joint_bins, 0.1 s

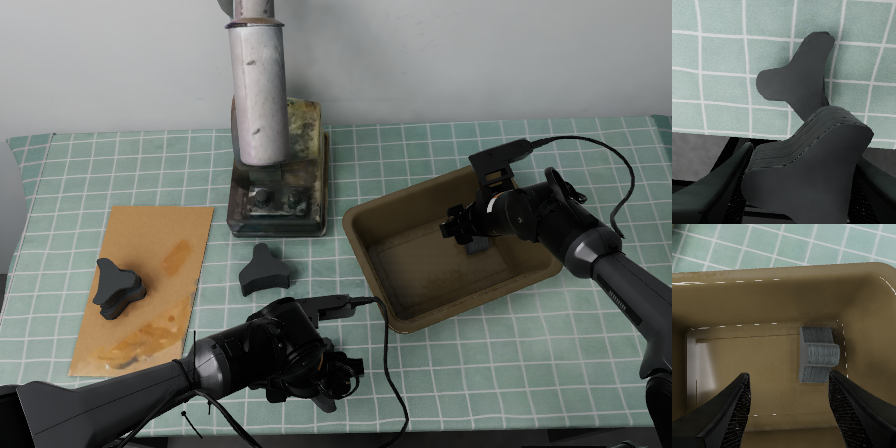R joints 16 91 -59 2 36 -1, 362 -187 133, 39 14 -91, 32 -95 -1, 55. L joints -57 90 -54 -4 57 -63, 126 61 104, -1 0 -100, 9 -100 0, 56. Camera -7 6 853, 45 2 -89, -2 -100 -3

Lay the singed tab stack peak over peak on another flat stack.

126 130 125 128 132 127 145 128 128 128 128 128 128 127
